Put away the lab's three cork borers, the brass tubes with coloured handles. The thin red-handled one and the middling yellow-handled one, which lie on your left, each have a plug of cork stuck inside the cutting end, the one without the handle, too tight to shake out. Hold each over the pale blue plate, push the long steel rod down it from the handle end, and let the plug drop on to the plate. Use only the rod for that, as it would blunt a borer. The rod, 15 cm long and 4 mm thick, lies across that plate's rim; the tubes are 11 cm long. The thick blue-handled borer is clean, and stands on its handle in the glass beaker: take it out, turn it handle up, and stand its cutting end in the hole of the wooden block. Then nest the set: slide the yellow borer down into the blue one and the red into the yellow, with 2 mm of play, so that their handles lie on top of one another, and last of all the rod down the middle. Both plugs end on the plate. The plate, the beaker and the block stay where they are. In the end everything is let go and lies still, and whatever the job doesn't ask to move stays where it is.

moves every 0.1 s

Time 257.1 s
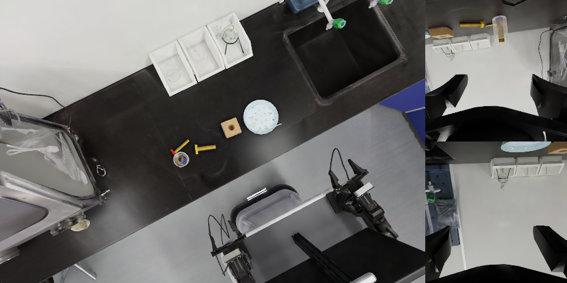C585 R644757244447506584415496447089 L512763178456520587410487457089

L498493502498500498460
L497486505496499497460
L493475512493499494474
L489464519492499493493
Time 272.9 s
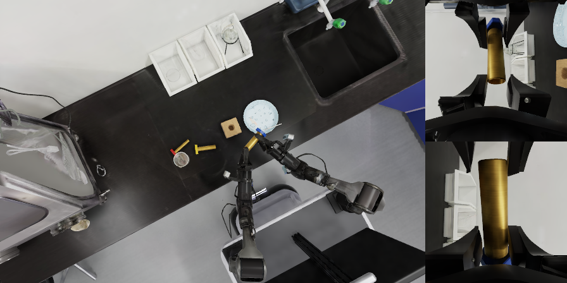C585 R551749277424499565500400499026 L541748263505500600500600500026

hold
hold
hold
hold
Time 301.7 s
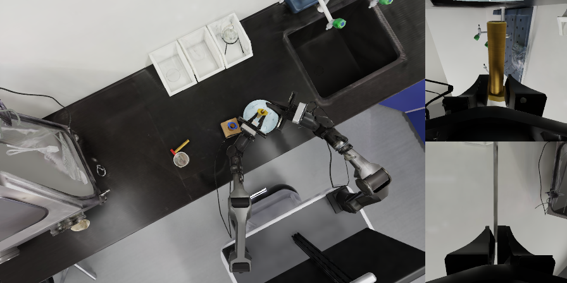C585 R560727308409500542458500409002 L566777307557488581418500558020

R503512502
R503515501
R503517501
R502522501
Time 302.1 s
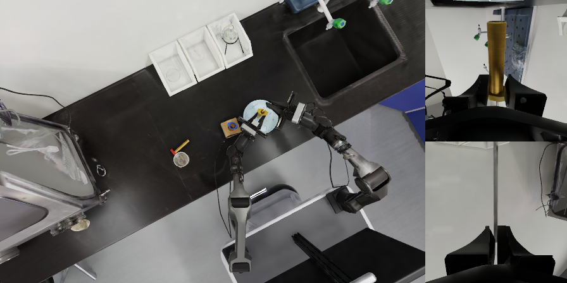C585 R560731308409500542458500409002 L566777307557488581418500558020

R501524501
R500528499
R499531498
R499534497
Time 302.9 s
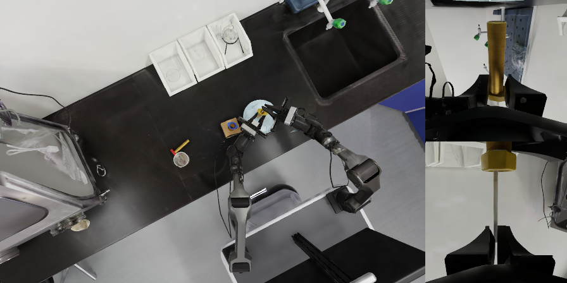C585 R561754310410502544456499410002 L566777307557488581418500558020

R497525493503497502499
R497520492503497502499
R498521492503497502499
R498520492503497501499 L500498500
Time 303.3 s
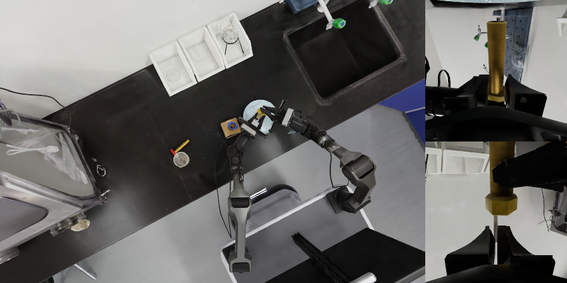C585 R561762311410502544456499410002 L566777307557489581418501557020

R498516492503496502499
R497506491503496502499
R497498490503496503499
R497487491503496502499
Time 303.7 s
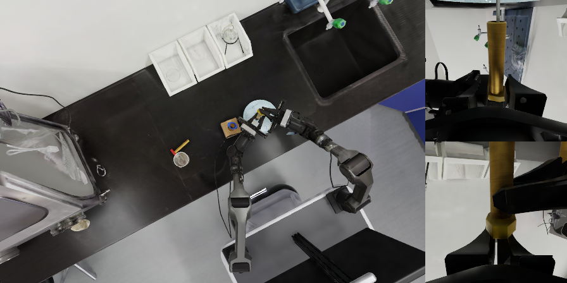C585 R561766310410502544456499410002 L566777307557489581418501557020

R498479491503496502499
R498465491502496502499
R498452491503497502499
R498457491503497503499
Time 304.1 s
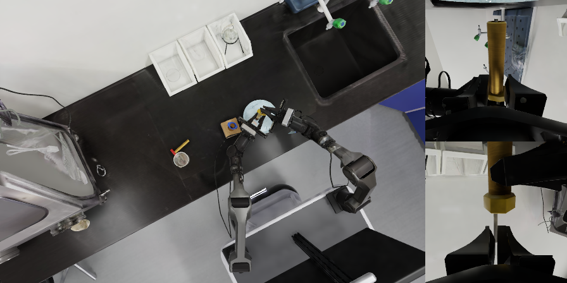C585 R561759310410502544456499410002 L566777307557489581418501558020

R498455491503497503499
R498454491503496502499
R498460492503496501499
R498456492503496501499
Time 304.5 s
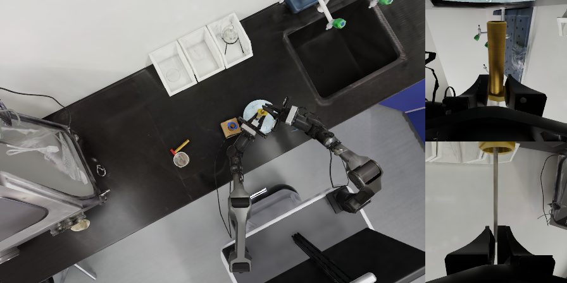C585 R561748310410501543457499410002 L566777307557489581418501558020

R499455493503497501499
R500460494502498501499
R504457495502498501499
R506456495
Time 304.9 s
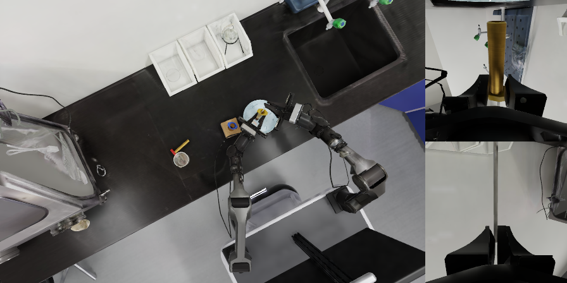C585 R560735309409500542458499409002 L566777307557488581418500558020

R506466496
R515472500
R524478504
R533484507 L494493499500498500490
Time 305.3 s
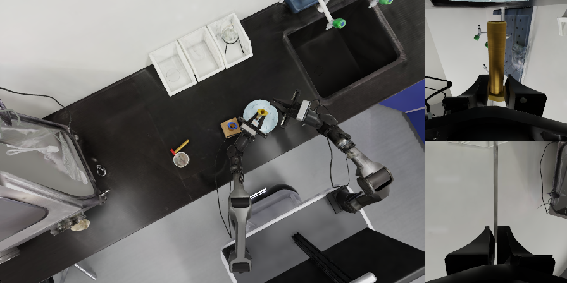C585 R565727310409500542458499409002 L566776307557488581418500558020

R538487506 L489487498501497499490
R526493502 L481477497502492498490
R513499499 L475472496503488497490
R504501497 L477479497502489497490
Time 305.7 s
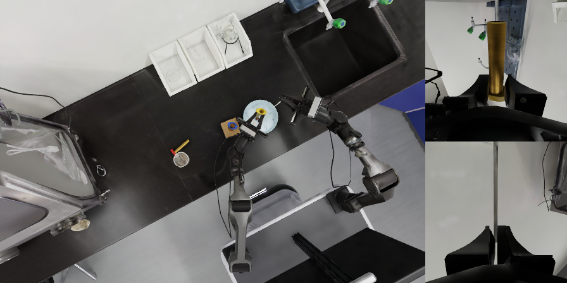C585 R573724312409499542458500409002 L562767307551484585414500551020

R502502496 L474480496502486497490
R502502497 L471481494501483497490
R502501497 L477489494500485498490
R502500499 L473491492500484499490
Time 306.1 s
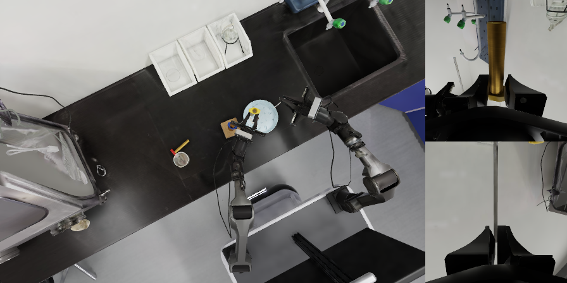C585 R573724312409499541459500409002 L553759306536480591407502538020

L471492488498482500490
L479498490498486501490
L477500486497485502490
L477502484496485502490
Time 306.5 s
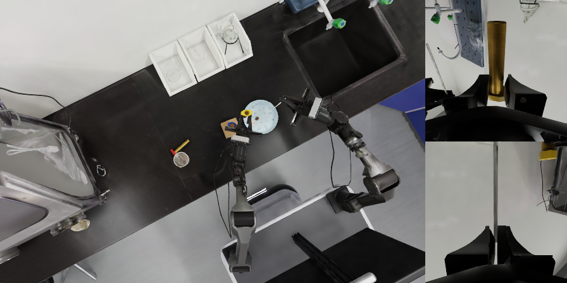C585 R573724311409499541459500409002 L542753302516480597402504517020

L482505485495487503490
L484508486495489503490
L488512487495492503490
L491515488495493504490
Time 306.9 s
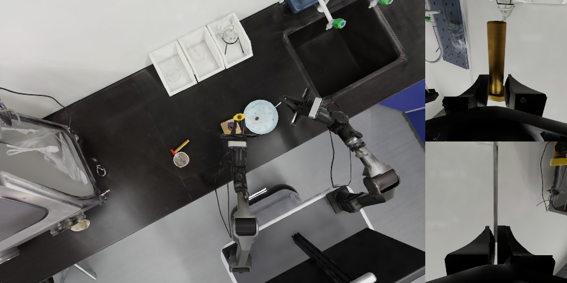C585 R573724311409499541459500409002 L534751297501483599400505502020

L494515490496495504490
L499514493497498505490
L502515496497500504490
L504516497498501505490
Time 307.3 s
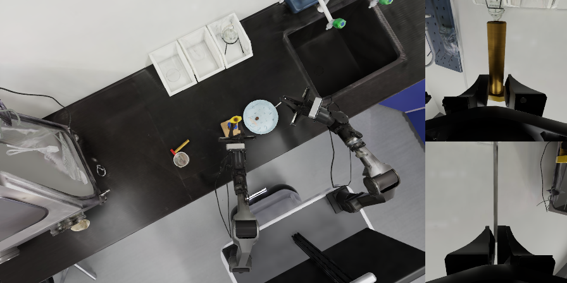C585 R573724311409499541459500409002 L531753295495486599400505496020

L503517498498501505490
L502517498499501505490
L501517498499501504490
L501518498499502504490
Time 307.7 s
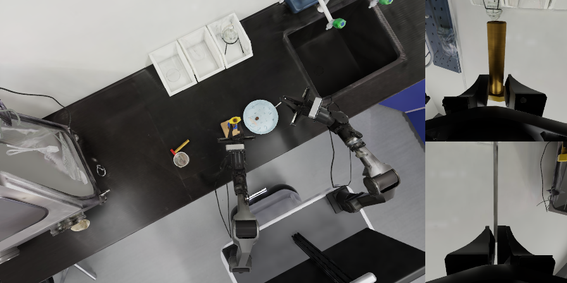C585 R573724311409499541459500409002 L530753294494486599400505495020

L503518499498502504490
L505517500498503504490
L506517500498503504490
L506517500498503504490
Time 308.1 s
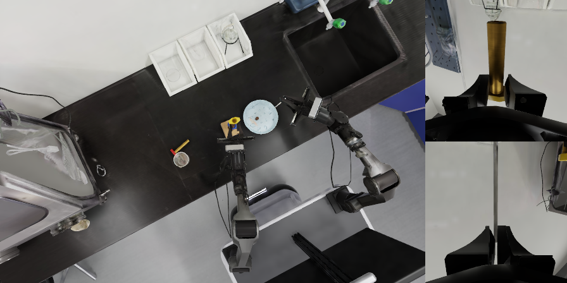C585 R573724311409499541459500409002 L530754294494486599400505494020

L507517500498503505490
L506515500498503504490
L505512501498502503490
L503507501
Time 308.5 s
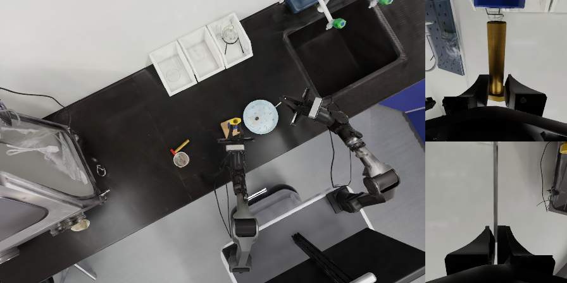C585 R573724311409499541459500409002 L531758294496487599400502497020

hold
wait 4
L499499499
L499500498
L498502497
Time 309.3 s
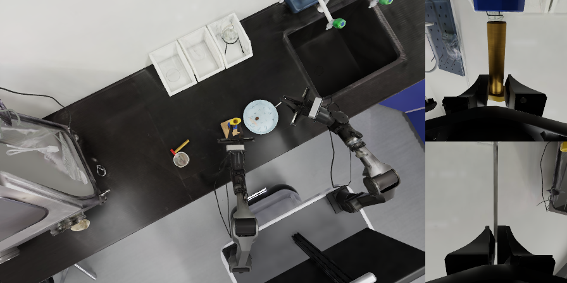C585 R573724311409499541459500409002 L531758294496487599400501497020

L498503496
L498504497
L499504499
L499506500
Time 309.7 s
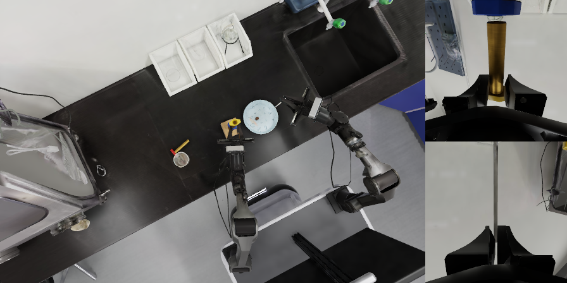C585 R573724311409499541459500409002 L531759293496487599400501496020

L500510500
L500513500
L500513501
L500511501
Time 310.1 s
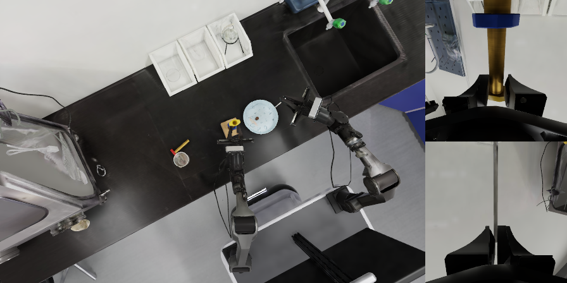C585 R573724311409499541459500409002 L530761293496486599400501496020

L500511501
L500513502
L500511503
L500507502
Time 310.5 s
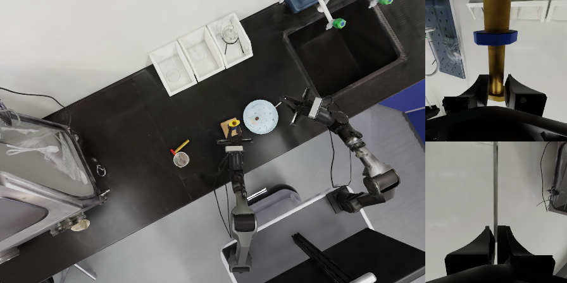C585 R573724311409499541459500409002 L530766293496488599400501496020

L500502502
L500498502
L500497501
L500496501
L500497501
L500497501
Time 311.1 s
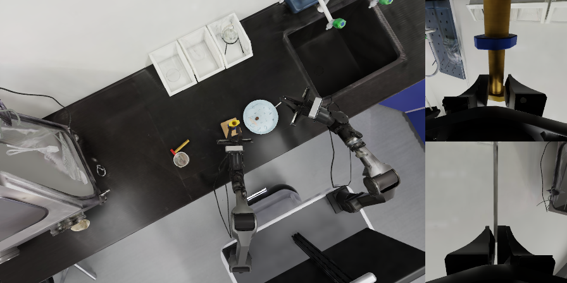C585 R573724311409499541459500409002 L530766293496488599400501496020

L500498501
hold
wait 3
L500504500
L500509500
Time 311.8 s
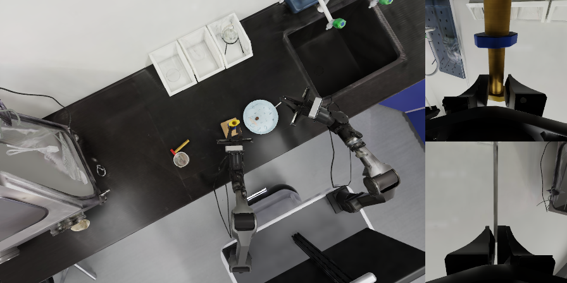C585 R573724311409499541459500409002 L530766294496487599400501496020

L500515501
L500519501
L500520500
L500519500
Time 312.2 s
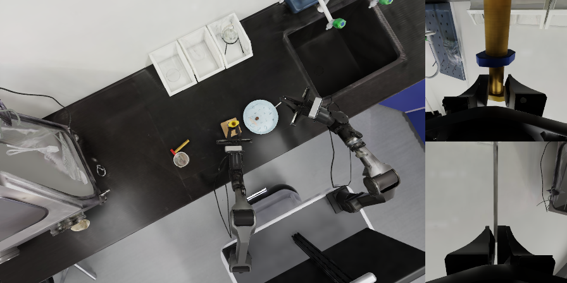C585 R573724311409499541459500409002 L530773294496488599400501496020

L501515500
L501513500
L501507500500500500540
L500504500500500500540
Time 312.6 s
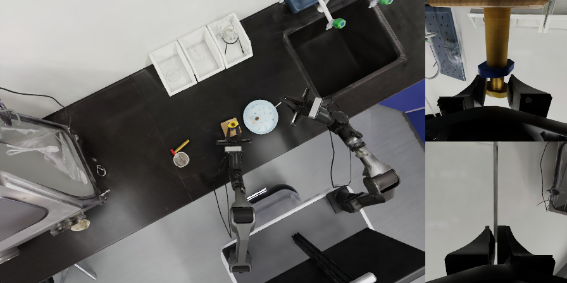C585 R573724311409499541459500409002 L530776294496487599400501496037

L500503500499500500535
L500501500500500500515
hold
L500503500
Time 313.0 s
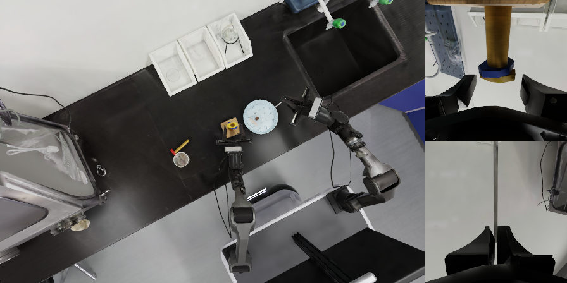C585 R573724311409499541459500409002 L530775294496486599400501497061

L500504500
L500504500
L500504500
L500504500
L500502493
L500501485
L501492474
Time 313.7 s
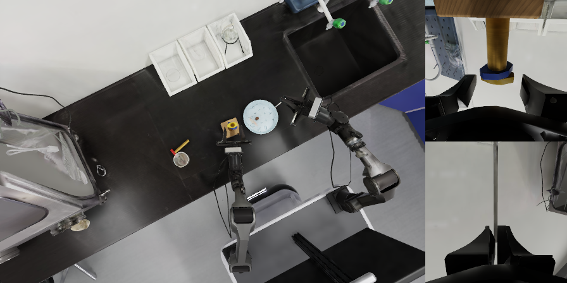C585 R573724311409499541459500409002 L530778291496490599400501497061

L501475466501500500500
L502461466502501499500
L503455469502502497500
L505470479497504493500
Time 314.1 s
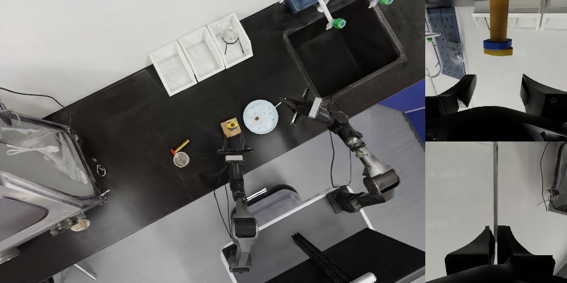C585 R573724311409499541459500409002 L531770282497492600400502497061

L507492487490505490500
L507515493482506488500
L507528495478506487500
L505531495477504487487
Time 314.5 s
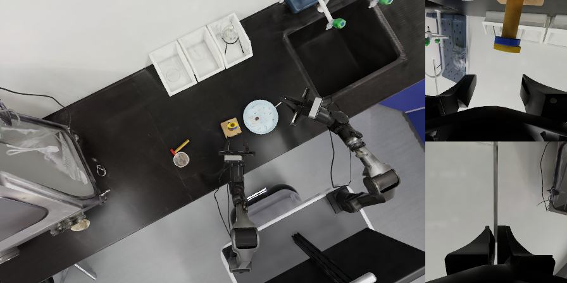C585 R573724311409499541459500409002 L534769279504507600401516502059

L503532495476502487487
L499532495476500487493
L496531496476498488500
L491528497477495489500
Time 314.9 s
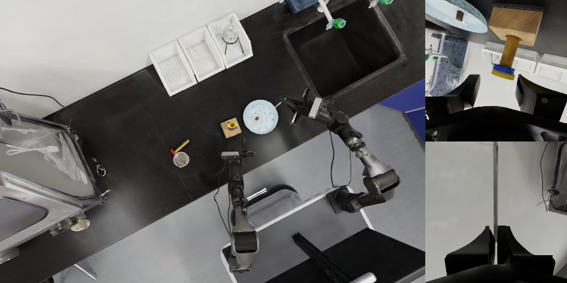C585 R573724311409499541459500409002 L534779277506533594404529496049

L488527497477493490500
L482527497478491492500
L478527497478489493500
L473526498479486494500
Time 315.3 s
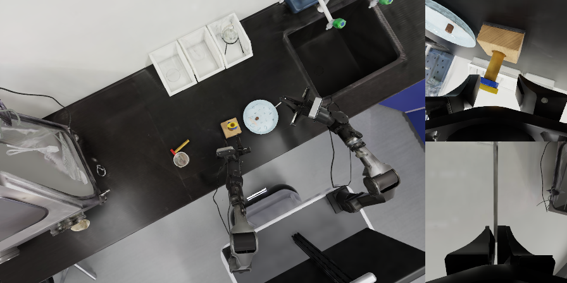C585 R573724311409499541459500409002 L530784277502550587408535482049

L469529498479483495500
L465531497479481496500
L462531496480479497500
L458527496482477498500
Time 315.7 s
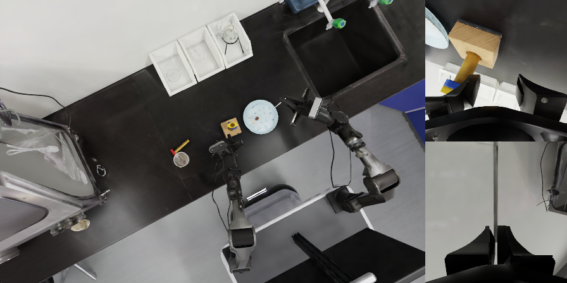C585 R573724311409499541459500409002 L520789279490565576415534460049

L455524495483476501500
L453521494485475502500
L452519492486474503500
L452516491488474504500
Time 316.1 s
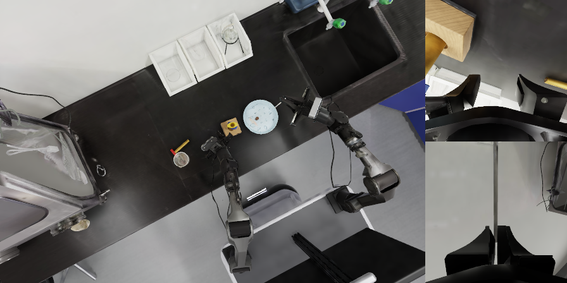C585 R573724311409499541459500409002 L505793281470573562431528434049

L451513489489473505500
L452510487491473506500
L452507485492472506500
L453504482494472507500
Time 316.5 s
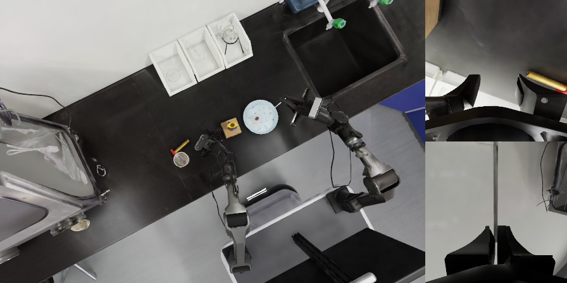C585 R573724311409499541459500409002 L493795282454573550450525417049

L454503480494472508500
L465502480494479507500
L468503478494480507500
L470503477494481507500
